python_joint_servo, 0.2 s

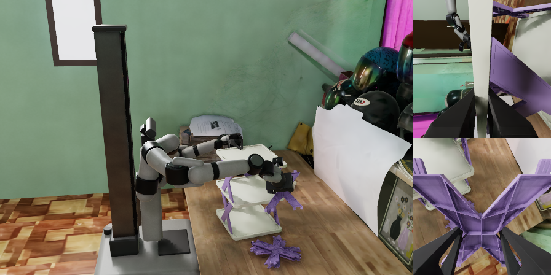R joints -80 68 -60 -89 41 20 -60, 569 -258 318, 39 50 -78, 90 -36 23, 57. L joints -14 48 9 -109 12 -65 -56, 481 142 346, 18 -98 -8, -1 8 -100, 14. Torso joints 48. Base. Camera 67 -1648 1079, 13 93 -34, 99 -13 0
right.servo_j([-1.404, 1.185, -1.049, -1.557, 0.708, 0.341, -1.041])
right.gripper.move(0.057)
left.servo_j([-0.252, 0.846, 0.152, -1.895, 0.213, -1.134, -0.982])
left.gripper.move(0.014)
torso.move(0.048)
base.move(0.000, 0.000, 0.000)

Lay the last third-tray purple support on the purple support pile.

right.servo_j([-1.384, 1.114, -1.095, -1.530, 0.505, 0.284, -1.102])
right.gripper.move(0.016)
left.servo_j([-0.253, 0.842, 0.155, -1.897, 0.233, -1.125, -0.970])
left.gripper.move(0.000)
base.move(0.000, 0.000, 0.001)
